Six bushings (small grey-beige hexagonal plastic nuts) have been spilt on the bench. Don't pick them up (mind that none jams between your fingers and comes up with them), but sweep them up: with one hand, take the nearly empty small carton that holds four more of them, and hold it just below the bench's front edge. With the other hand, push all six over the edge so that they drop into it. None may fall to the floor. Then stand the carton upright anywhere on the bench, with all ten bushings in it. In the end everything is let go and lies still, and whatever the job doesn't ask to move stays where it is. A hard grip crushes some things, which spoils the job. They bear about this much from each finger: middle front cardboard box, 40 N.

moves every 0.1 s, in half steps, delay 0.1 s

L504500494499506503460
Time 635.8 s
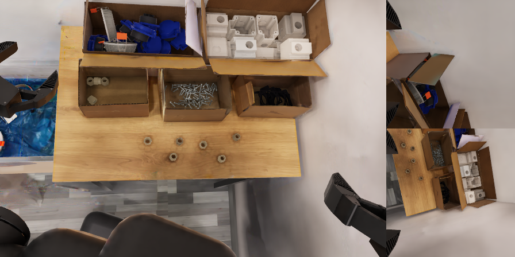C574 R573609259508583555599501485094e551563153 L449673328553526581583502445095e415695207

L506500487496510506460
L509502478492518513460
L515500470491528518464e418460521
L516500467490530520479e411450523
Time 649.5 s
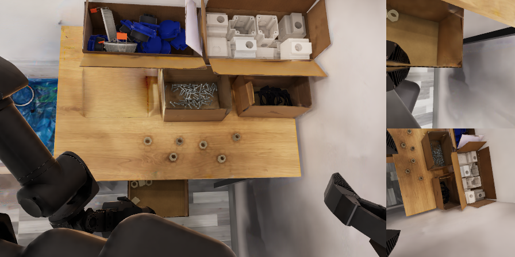C574 R573609259508583555599501485094e551563154 L508732243564576502504499400004e421642299

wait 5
R501502502e501498504
R501508510497498497500e502492512
R503518522493498492500e507484527
R503528533488496489500e510476543
R498536543485494488500e515472556
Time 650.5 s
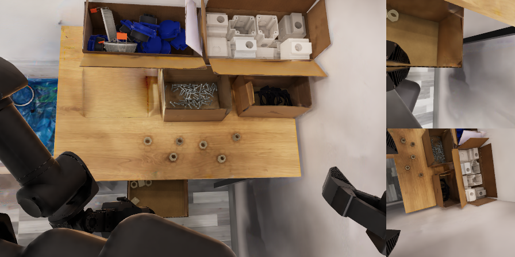C574 R574611261511584553599497486094e552561157 L508733243564577502504499400004e421641299

R499544553484492484500e518470568
R492556559482490485500e522470579
R486568564482488485500e525472593
R477578569480484485500e528476602
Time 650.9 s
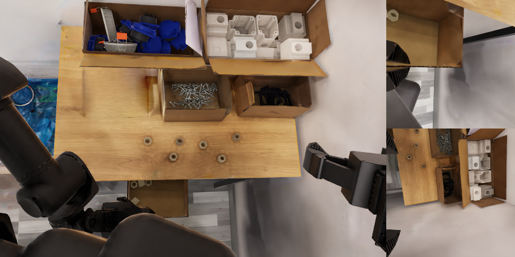C574 R574620272518588544598484492094e556555172 L508733243564577502504499400004e421641299

R468590568480482485500e529482613
R460598568481480487500e532492620
R447608562480480492500e536502625
R437614557483480493500e537514631
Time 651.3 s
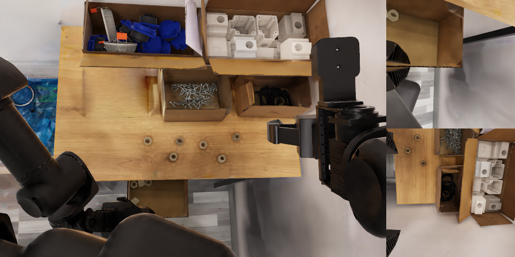C574 R568638286523591535596473507094e561553194 L508733243564577502504499400004e421641299

R424620549484478497500e537528629
R411622538484478503500e536540627
R403620526487482506500e535552623
R399614515488484508500e535564617
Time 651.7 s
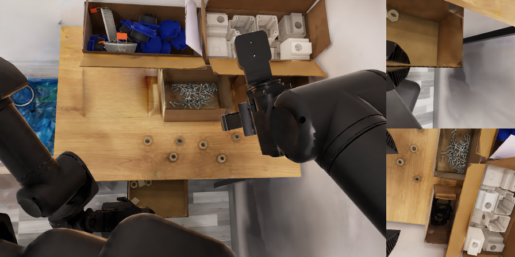C574 R553662296521593529593472523094e569559219 L508733243564577502504499400004e421641299

R393610502487486513500e533574611
R392600494488492515500e530582602
R394590485489494516500e527588592
R396578478489496518500e525590580
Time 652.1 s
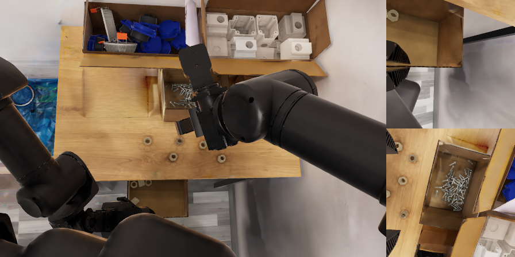C574 R533682297512597523593481532094e575573241 L508733243564577502504499400004e421641299

R405566475491500516500e521592569
R413554474491504516500e517590558
R421546472489506516500e516588547
R432536472488506515500e513582538
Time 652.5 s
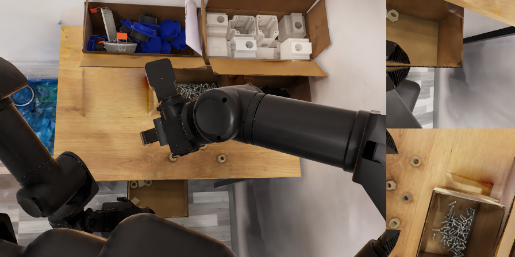C574 R515695292502598517595492532094e579591254 L508733243564577502504499400004e421641299

R441528475490508514500e510574530
R451522480491508511500e507562521
R465516482492506509500e505550515
R475510487496504506500e503538509
